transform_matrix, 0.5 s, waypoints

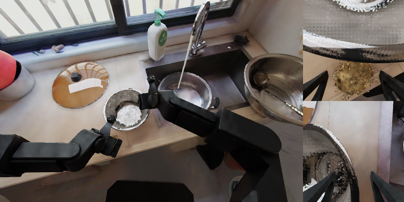R 541 22 246, 32 49 -81, 31 -86 -40, 59. L 354 164 220, 16 -5 -99, -34 -94 0, 87. Camera 247 -35 811, 47 4 -88, 4 -100 -2
right matrix: 0.896 0.313 0.316 0.541 0.129 -0.863 0.489 0.022 0.425 -0.397 -0.813 0.246; gripper: 0.059
left matrix: 0.927 -0.339 0.158 0.354 -0.334 -0.941 -0.054 0.164 0.168 -0.002 -0.986 0.220; gripper: 0.087

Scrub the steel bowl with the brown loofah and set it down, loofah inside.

right matrix: 0.896 0.313 0.316 0.541 0.131 -0.865 0.485 0.023 0.425 -0.393 -0.816 0.246; gripper: 0.000
left matrix: 0.922 -0.352 0.162 0.355 -0.347 -0.936 -0.056 0.164 0.171 -0.004 -0.985 0.221; gripper: 0.020
